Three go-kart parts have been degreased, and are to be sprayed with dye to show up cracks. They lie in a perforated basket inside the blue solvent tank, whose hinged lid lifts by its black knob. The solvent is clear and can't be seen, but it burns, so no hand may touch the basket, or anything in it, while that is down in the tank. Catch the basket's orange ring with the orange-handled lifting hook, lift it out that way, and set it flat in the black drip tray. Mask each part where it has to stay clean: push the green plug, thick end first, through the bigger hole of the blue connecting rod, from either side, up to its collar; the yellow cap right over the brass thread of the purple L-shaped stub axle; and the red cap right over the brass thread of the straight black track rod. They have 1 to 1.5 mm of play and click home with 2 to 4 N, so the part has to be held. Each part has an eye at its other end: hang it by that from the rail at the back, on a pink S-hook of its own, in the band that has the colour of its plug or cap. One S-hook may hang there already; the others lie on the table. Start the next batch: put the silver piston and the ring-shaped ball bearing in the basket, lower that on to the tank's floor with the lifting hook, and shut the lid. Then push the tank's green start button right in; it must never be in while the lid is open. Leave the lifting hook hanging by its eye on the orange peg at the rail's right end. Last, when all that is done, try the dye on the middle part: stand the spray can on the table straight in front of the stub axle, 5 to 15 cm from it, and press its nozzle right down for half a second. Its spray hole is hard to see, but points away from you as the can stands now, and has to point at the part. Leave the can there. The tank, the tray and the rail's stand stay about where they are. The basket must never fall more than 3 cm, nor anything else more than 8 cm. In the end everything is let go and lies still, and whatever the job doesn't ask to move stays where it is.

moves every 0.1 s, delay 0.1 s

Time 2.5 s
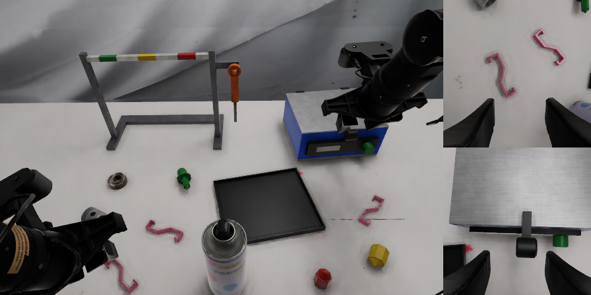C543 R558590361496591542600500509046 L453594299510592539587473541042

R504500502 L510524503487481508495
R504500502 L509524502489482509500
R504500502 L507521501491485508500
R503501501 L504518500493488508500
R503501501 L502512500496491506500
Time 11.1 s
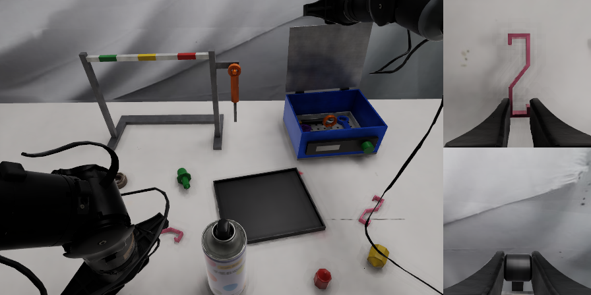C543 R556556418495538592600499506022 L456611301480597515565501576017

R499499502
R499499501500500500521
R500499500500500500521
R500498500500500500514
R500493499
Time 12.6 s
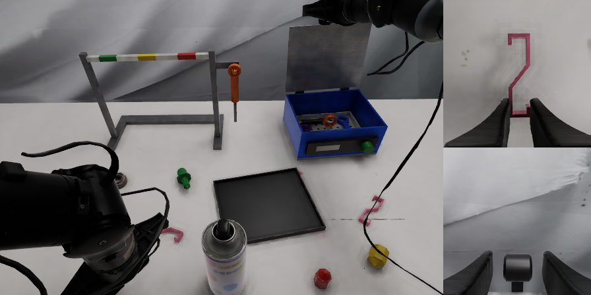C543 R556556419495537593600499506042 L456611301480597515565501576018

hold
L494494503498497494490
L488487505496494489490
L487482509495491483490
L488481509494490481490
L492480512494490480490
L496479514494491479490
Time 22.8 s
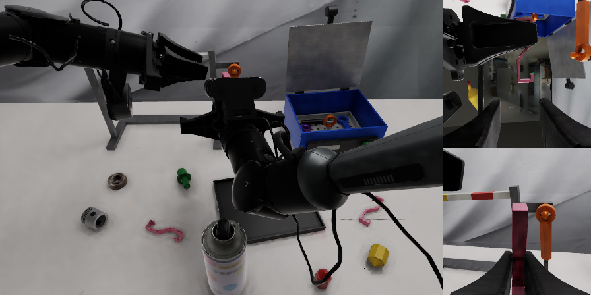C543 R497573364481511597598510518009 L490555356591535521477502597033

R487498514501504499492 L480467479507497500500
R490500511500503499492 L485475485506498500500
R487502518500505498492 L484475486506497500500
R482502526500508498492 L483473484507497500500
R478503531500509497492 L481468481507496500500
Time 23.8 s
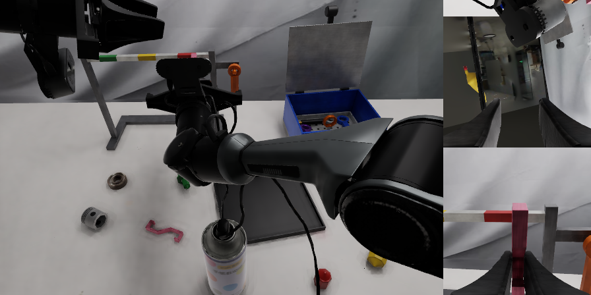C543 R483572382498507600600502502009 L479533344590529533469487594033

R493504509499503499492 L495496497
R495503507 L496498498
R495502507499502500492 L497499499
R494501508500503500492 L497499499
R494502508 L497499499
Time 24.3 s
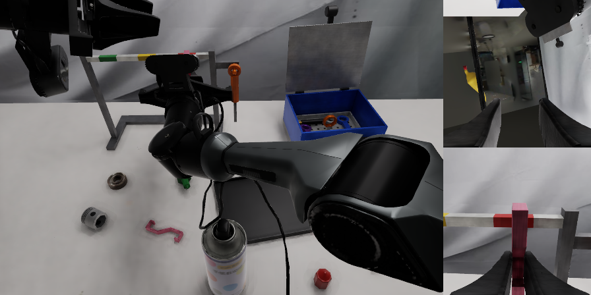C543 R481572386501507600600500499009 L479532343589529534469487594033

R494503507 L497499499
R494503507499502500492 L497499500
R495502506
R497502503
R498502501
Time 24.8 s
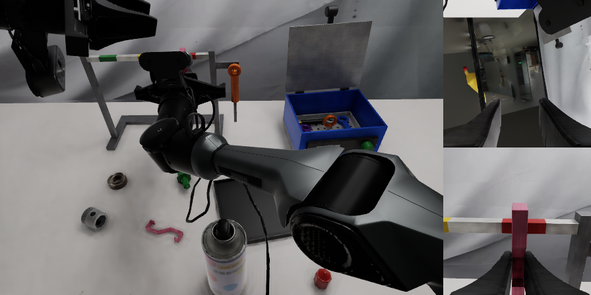C543 R479572389504507600600499497009 L478532343589530534469487594033

R498502500
R498502500
R499502500
R499502500
hold
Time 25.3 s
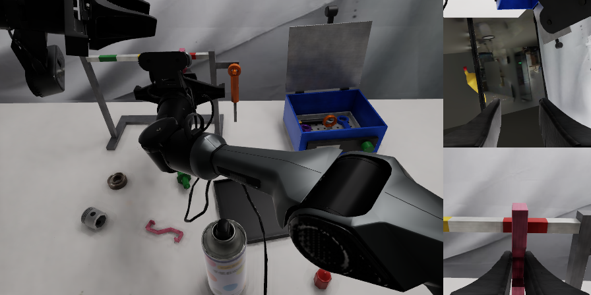C543 R479573389504507600600500496009 L478532343589530534469487594033

hold
hold
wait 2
R504502504499501501492
R508503507498503501492
R507503510498502501492
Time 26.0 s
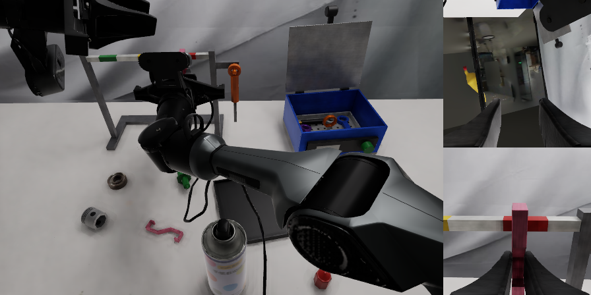C543 R478573389504508600600501496009 L478532343589530534469487594033

R506503512
R506502514
R504501513
R502501510
R501501506
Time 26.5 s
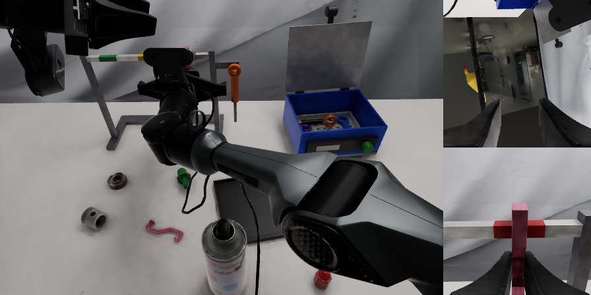C543 R480573393506509599600502494009 L478532343589530534469487594033

R501502504
R501505502
R501507502
R500509502
R500512502
R500510502
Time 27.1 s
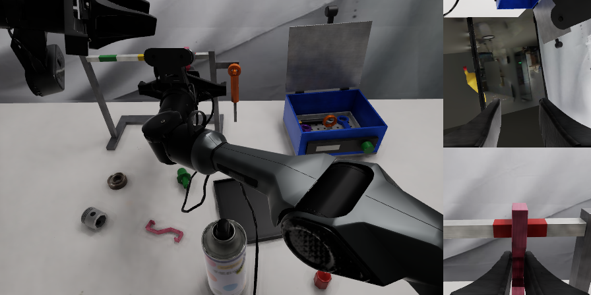C543 R480575393506510599600502494009 L478532343589530534469487594033

R501506502
R501503502
R501503502
R501503501
R501503501
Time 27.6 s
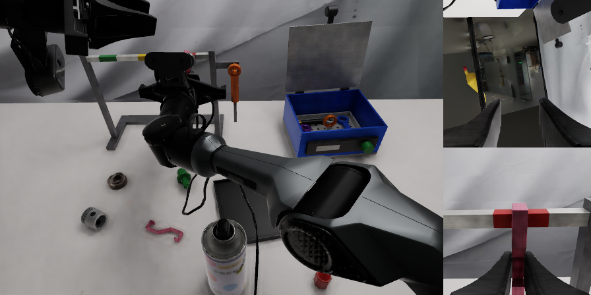C543 R480576393506509599600502494009 L478532343589530534469487594033

R501503501
R501502501
R501502501
R501502501
R501502501
R501502501
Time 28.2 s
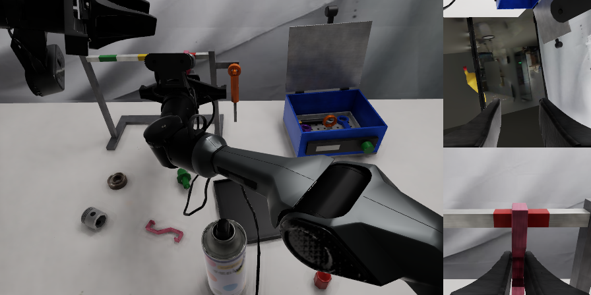C543 R480576393505509599600501495009 L478532343589530534469487594033

hold
R501502501
R501502501
R501502501
hold
R501501501500501500518
R501501500500501500518
R501501500500500500513
R499496499
R497494498
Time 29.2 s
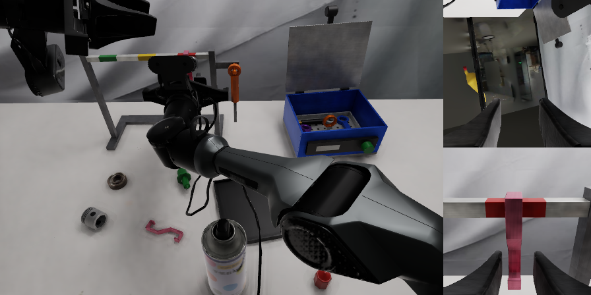C543 R481578394506510599600500494026 L478532343589530534469487594033

R497493498
R497493498
R498493499
R499494499
R497495488
R496497476
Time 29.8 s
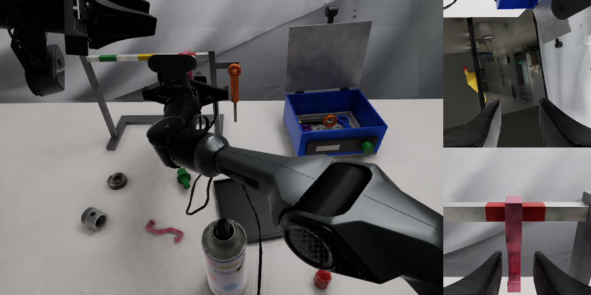C543 R481577394506510599600500494026 L478532343589530534469487594033

R489497465500496501500
R483496460501492501500
R487496471501493501500
R483494474501490502500
R479494473501487502500
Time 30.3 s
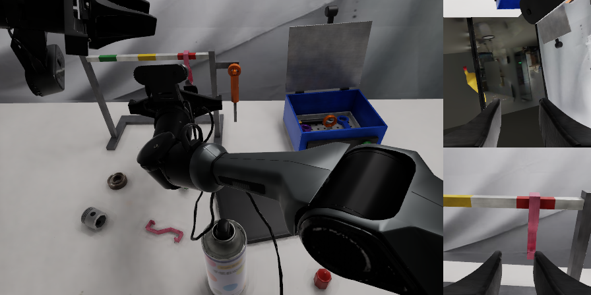C543 R475575380496510599600500504026 L478532343589530534469487594033

R480496476500487501500
R474498472499484501500
R471499470498482500500
R475500474498484500500
R474501472498484499500
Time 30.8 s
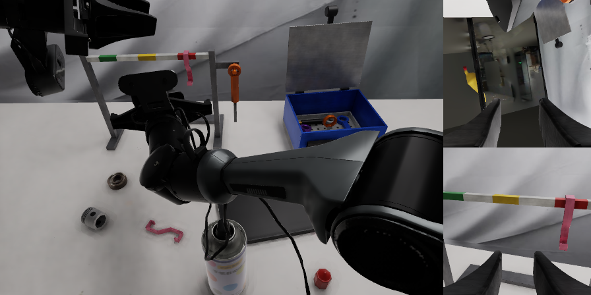C543 R465573369474511596597501526026 L478532343589530534469487594033

R473503469497483499500
R478504473497486499500
R477506470496485498500
R477507467495483497500
R481507472495486497500
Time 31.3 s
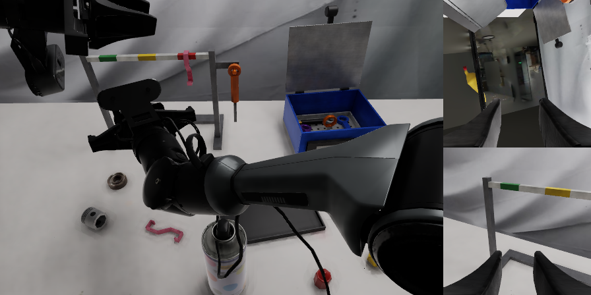C543 R457574359456515589590500544026 L478532343589530534469487594033

R481509470494485496505
R481512467493484495505
R485511472494487495500
R486514470493487494500
R486517466492485493500
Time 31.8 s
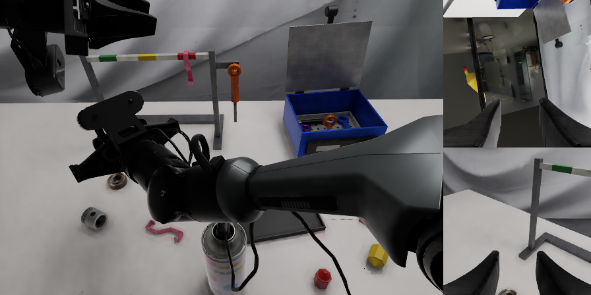C543 R449577345439526574577499564031 L478532343589530534469487594033

R490514474493489494500
R492517472492488493500
R494520470491487491500
R498525468489486488500
R501528468488486486500
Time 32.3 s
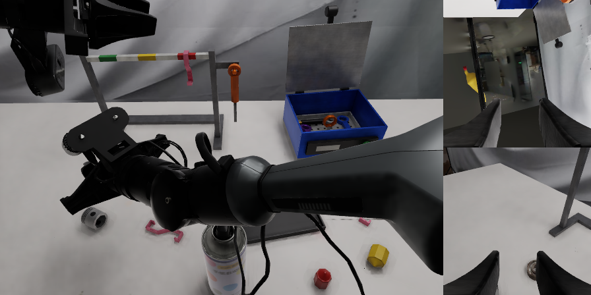C543 R446584332430542557563499578031 L478532343589530534469487594033

R506530471487487485500
R510530473487488484500
R516530478487489482505
R520530482488490481505
R525527488488493481500
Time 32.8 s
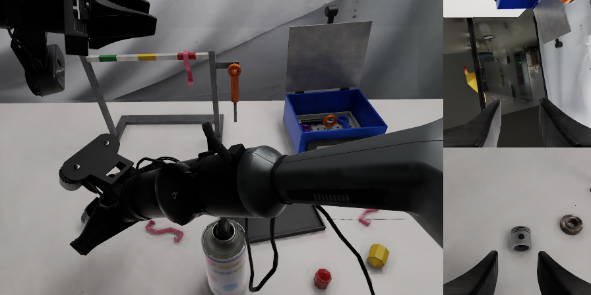C543 R449595321433565536548500588034 L478532343589530534469487594033

R527524491489494481500
R530521496489496480500
R533519499490497480500
R523514501493499486500
R522514504494500487500
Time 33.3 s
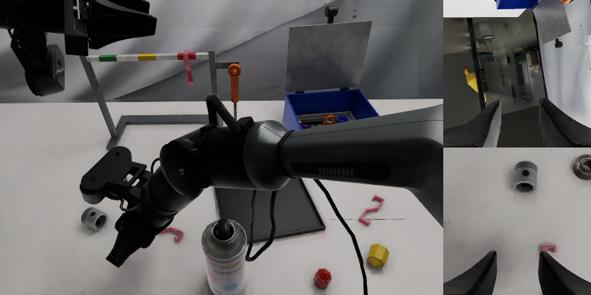C543 R463604317453586519539500592035 L478532343589530534469487594033

R520513506494500488500
R521513507494501488500
R518512506495501490500
R515510505496501492500
R511509505497501493500
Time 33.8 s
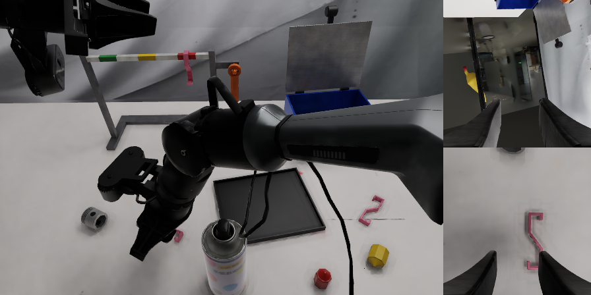C543 R470606318466593514538500593035 L478532343589530534469487594033

R509508505497501494500
R508507505497501495500
R508507505497501496500
R508507505497502496500
R507507505498501496500
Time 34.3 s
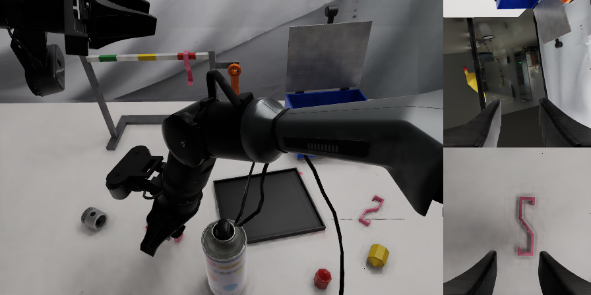C543 R474608320473596512538499593035 L478532343589530534469487594033

R504507503498501497500
R502506502
R500505501
R499505502
R499505502
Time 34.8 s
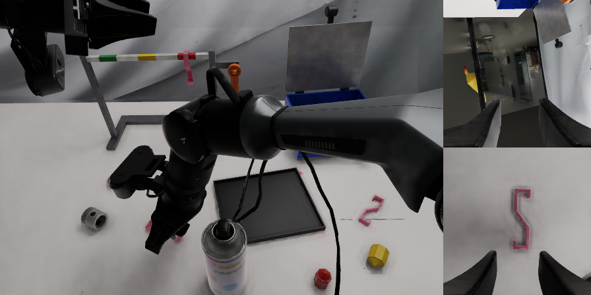C543 R475608320476596511537499593035 L478532343589530534469487594033

R499505502
R500504501
R499502500
hold
hold
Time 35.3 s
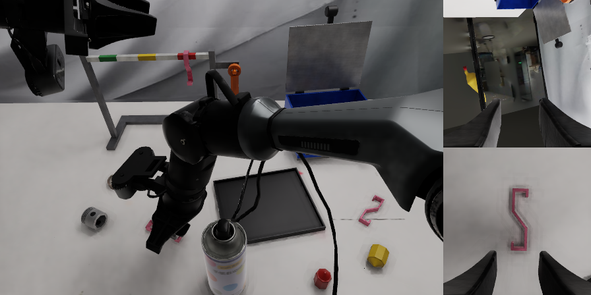C543 R475609321476597511538499592035 L478532343589530534469487594033

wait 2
R500508501
R500514501
R499514502
R499514501
R498514501
R498513501
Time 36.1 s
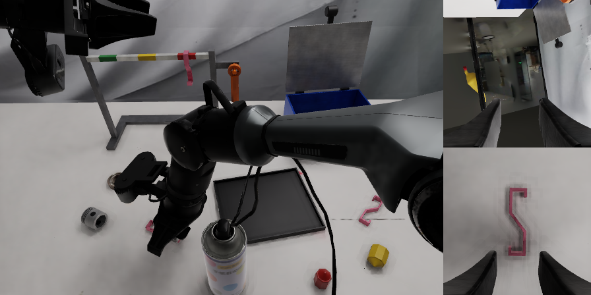C543 R475613322477597511539499592035 L478532343589530534469487594033

R499511500
R499509499
R498509499
R497510499
R497511499
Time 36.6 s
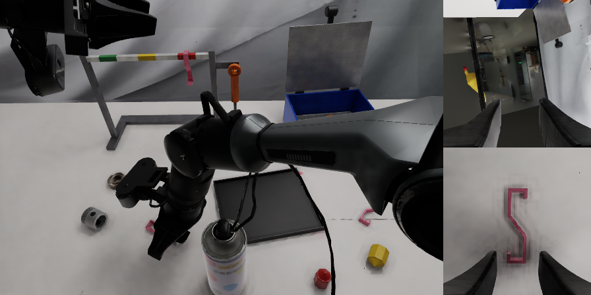C543 R475617322477597511539499592035 L478532343589530534469487594033

R497508499
R498504499
R498502499
R498501499
R498501499500500501474
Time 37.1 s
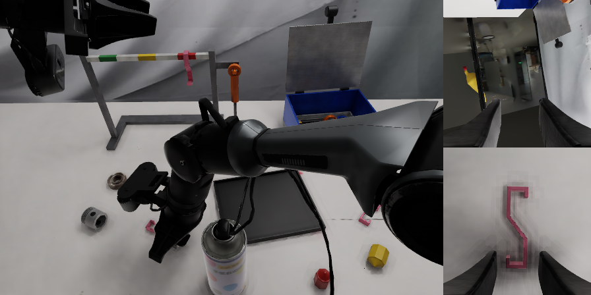C543 R475619322477597511539499592035 L478532343589530534469487594033

R498501499500500501474
R499501499500500501487
R500501499500500501492
R500501499500500500492
R501501498500500500493
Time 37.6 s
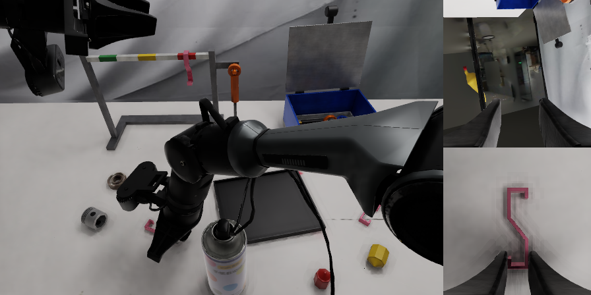C543 R474619323476596511540500592017 L478532343589530534469487594033

R501501498
R501501499
hold
R501501499
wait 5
R501489499
R501478498
R502472500499502500490
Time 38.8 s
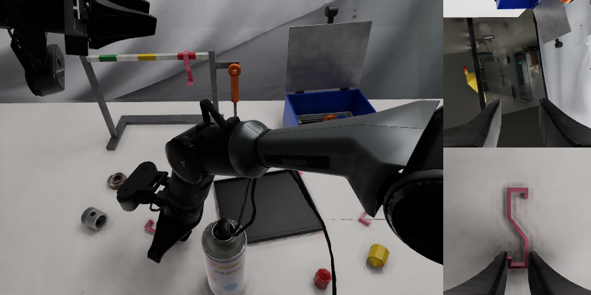C543 R475619321477597509539500592017 L478532343589530534469487594033

R499467505500505503490
R496470510498512506490
R495475512495518508490
R496479513493521509490
R496480514492523509490
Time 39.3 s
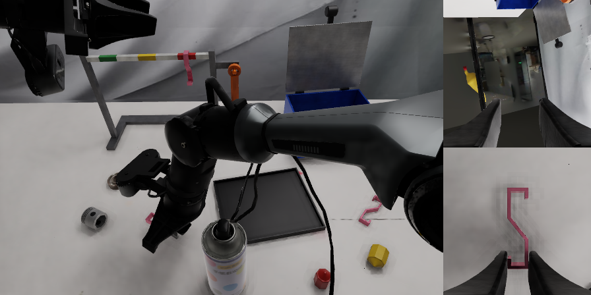C543 R475612322476597507550506586017 L478532343589530534469487594033

R496480514492523510490
R495480514492523510490
R495480514492523510490
R495478514492523510490
R496478514492523510490
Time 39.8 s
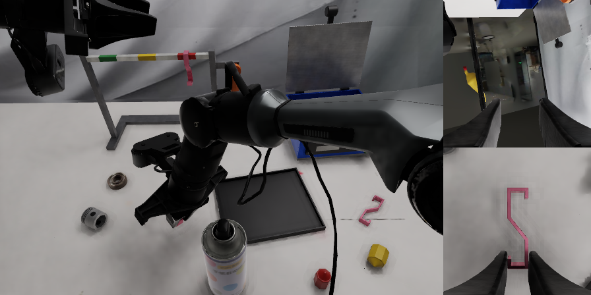C543 R475609325468595503575523562017 L478532343589530534469487594033

R496477514491523510490
R496476515491523510490
R496476515491523510490
R496476515491522510490 L495505500506500505500
R497476515491522510490 L489510500511501511500
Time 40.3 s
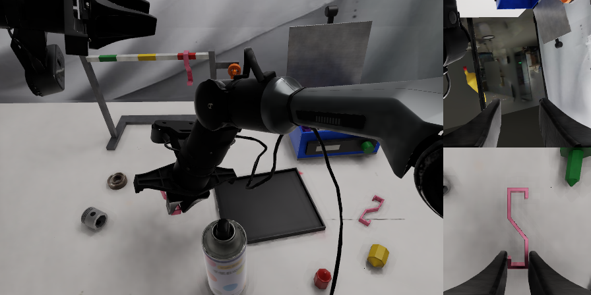C543 R475606329461592500586537534017 L478532343589530534469486594033

R497475516491522510490 L486515501515501515500
R497474516490522510490 L485518502516501518500
R497474516490521510490 L487519502516501519500
R498474516490521510490 L488518503517501519500
R498474516490521510490 L489518503517501519500
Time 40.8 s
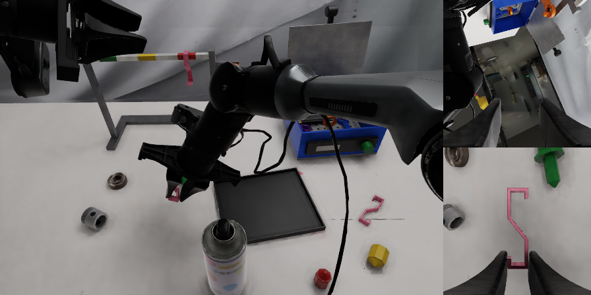C543 R475601333452588499588548497017 L473538343582542538479461590033

R498473516490521510490 L489518504518500519500
R499473516489521510490 L490518503518501519500
R499473516489521510490 L492518503518501519500
R500472516489521510490 L493518504517501520500
R500471517489520510490 L493518504517501520500
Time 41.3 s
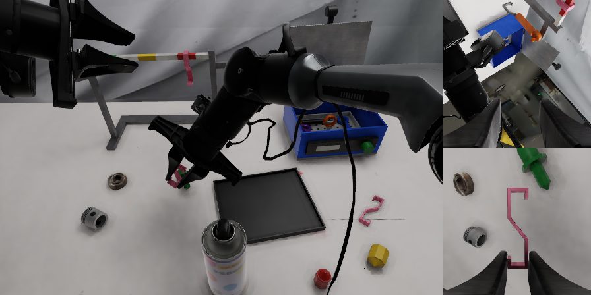C543 R475597337444583499579552467017 L469544344573551546492440580033

R500471517488520511490 L494517504518501520500
R500471516488520511490 L494517504518501519500
R501471516488519511490 L496516505518501519500
R501471516488519511490 L496516505518501520500
R502470516488519511490 L497515505519501520500
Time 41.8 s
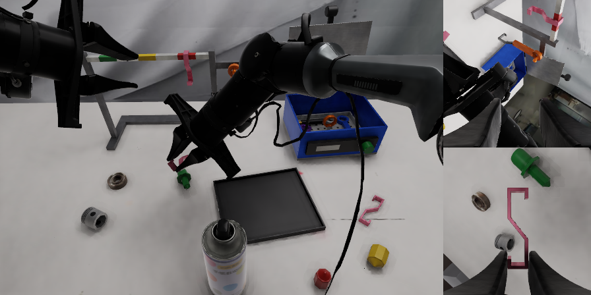C543 R476592342436577500559550437017 L467551345560557556511424564033

R502469516488519511490 L497515505519501520500
R503469516487518511490 L498514505519501520500
R503468516487518512490 L499513506519501520500
R504468516487518512490 L500513506519502520500
R504468516486517512490 L501512506519502520500
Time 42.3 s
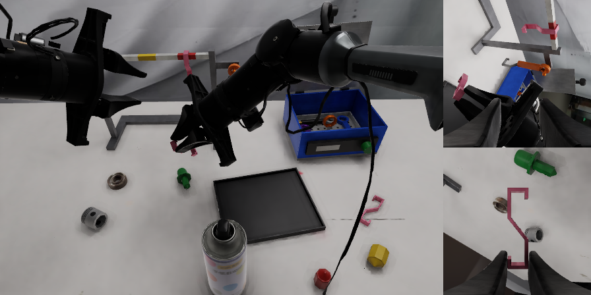C543 R477586347428569503534540415017 L466557347547557568534418546033

R504467516486517512490 L502512505519502520500
R505467516486517512490 L503511505520501520500
R506469515486516512490 L504512506519501520500
R506468515486516512490 L505514506518501519500
R507466515485516513490 L507515506518501520500
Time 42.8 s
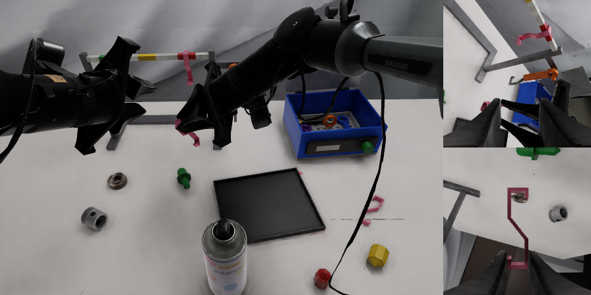C543 R480579353421561507508522403017 L468562348536550579556421524033

R507465515485515513490 L507515506518500521500
R507465514486515513490 L507515506518500520500
R507465514486514513490 L508515506518500520500
R505473509491509510490 L510514505518501520500
R503478506497505507490 L511513505519501520500
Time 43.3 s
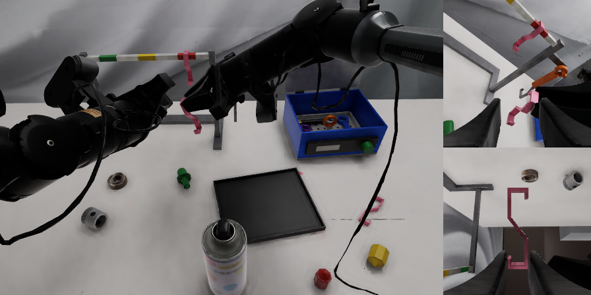C543 R482572358415552512485499401017 L472568350526539588575434507033

R501483503501501504490 L512512504519502520500
R500484501 L514512504519502520500
R501486501 L515511503518502519500
R501486501 L514509502516502517500
R501487501 L511507501514501514500
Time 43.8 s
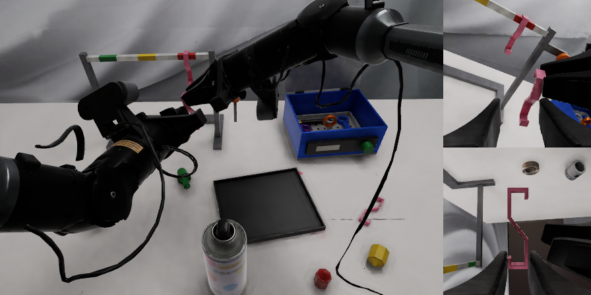C543 R483570359414549513483496402017 L477573353520525595589456493033

R500490501 L507503500510501509500
R500494501 L507501500508501507500
L508501500508501507500
L509502501508502508500
L510501501508502507500
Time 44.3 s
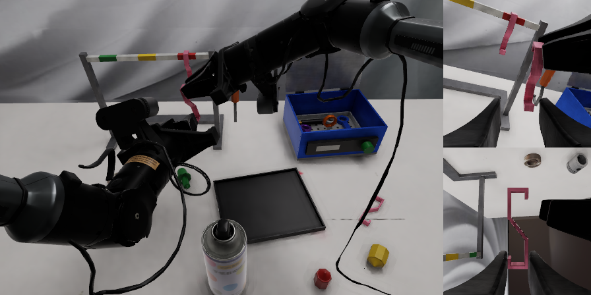C543 R483567359413548514483497402017 L479576353518518597594468488033

L510499501509502507500
L509497500508501505500
L507496500506501504500
L505496499504501502500
L503496499503501501500
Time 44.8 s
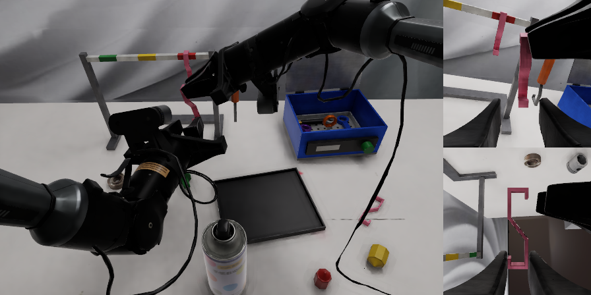C543 R483567359413548514483497402017 L482578354519514597596475485033

L503496499503500501500
L503496499503500501500
L502497499
hold
hold
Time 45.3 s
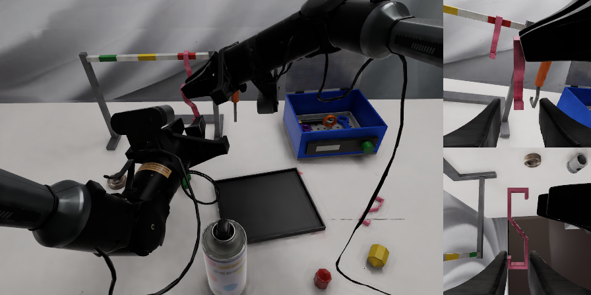C543 R483567359413548514483498401017 L483577354519512597596476484033

hold
hold
hold
L500499508
L500498514501499500500
L500499514
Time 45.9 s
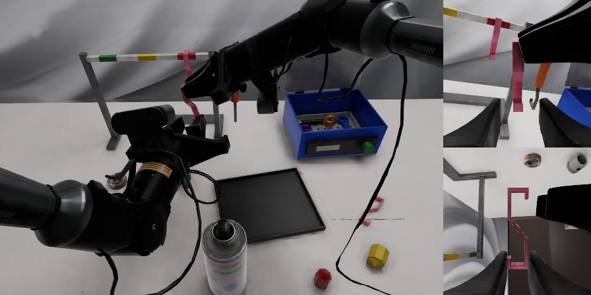C543 R483567359413548514483498401017 L483576354519511598596476484033

L500501514
L500502512
L501502512
L501502509
L501503508
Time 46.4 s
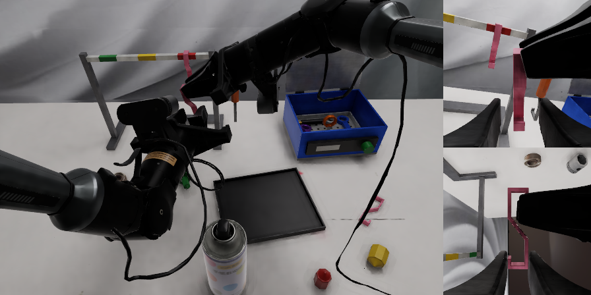C543 R483567359413548514483498401017 L483575359518509598596476485033

L501503509
L501503510
L501503509
L501503506
L500503503
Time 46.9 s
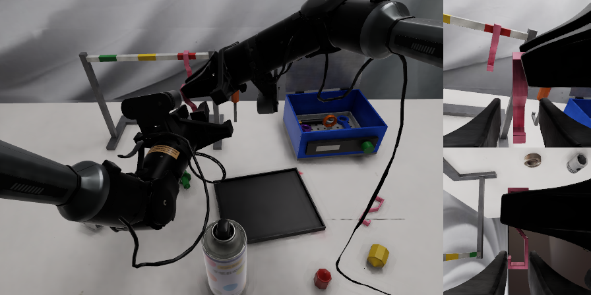C543 R483567359413548514483498401017 L484575362518509598596476485033

L500503502
L500503502
L499503502499500501466
L499502501499500501466
L500501501500500501481
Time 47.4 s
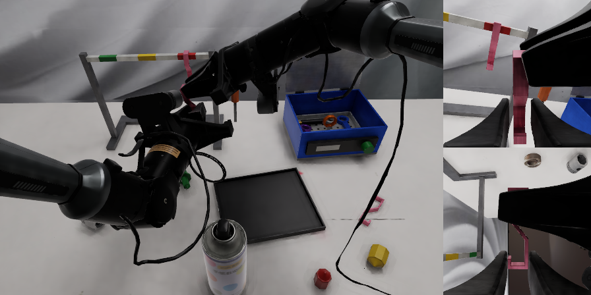C543 R483567359413548514483498402017 L484576363518510598596477485014

L500501500500500500491
L500501500500500500491
L499501500500500500491
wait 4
R500500499500500500518
R500501500500500500518
R500501500500500500513
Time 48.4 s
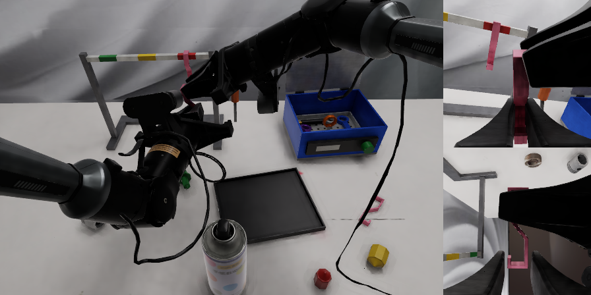C543 R483567359413548514483498402027 L484576363518510598596477484009

R499500499
L501498499
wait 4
R510496499
R519491497
R521493495502499497500
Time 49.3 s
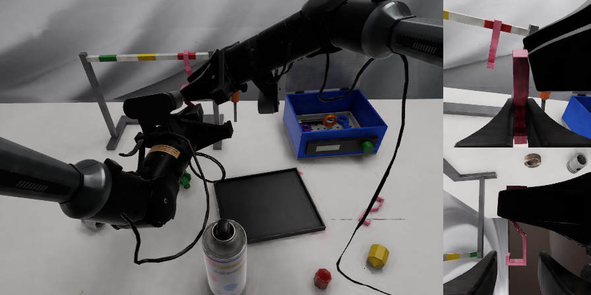C543 R484566359413548514482497402034 L484577363518510598596477485009

R520497495505497494500
R512509495509493488500 L490498506500499501491
R506519494512490484500 L481498512501498503491
R504522496513489483500 L471497518501497504491
R502519498513489485500 L465497521501497505491
